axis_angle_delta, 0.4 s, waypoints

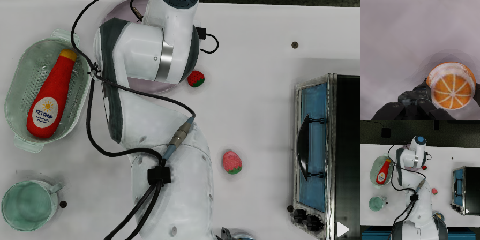R 683 101 27, -17 19 -97, -72 -70 -1, 47. Camera 503 21 1061, 4 -2 -100, 2 -100 2

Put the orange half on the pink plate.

position: 0.5 -0.9 -0.3; rotation: -0.80 -0.28 0.53 1.9; gripper: 0.6
